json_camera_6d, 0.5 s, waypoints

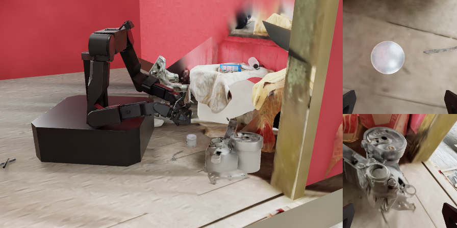R 84 32 1642, 92 40 3, 2 4 -100, 100. L 77 58 1997, 30 94 -18, -75 11 -66, 99. Camera 877, 0 -94 -34
{"right": {"position": [0.084, 0.032, 1.642], "rotation": [0.397, -0.917, -0.028, 0.019, 0.039, -0.999], "gripper": 0.100}, "left": {"position": [0.077, 0.058, 1.997], "rotation": [0.594, -0.335, -0.732, -0.746, 0.112, -0.656], "gripper": 0.099}}

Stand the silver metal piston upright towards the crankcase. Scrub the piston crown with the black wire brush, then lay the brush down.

{"right": {"position": [0.084, 0.032, 1.642], "rotation": [0.397, -0.917, -0.028, 0.019, 0.039, -0.999], "gripper": 0.099}, "left": {"position": [0.079, 0.058, 2.004], "rotation": [0.601, -0.324, -0.731, -0.739, 0.122, -0.662], "gripper": 0.099}}
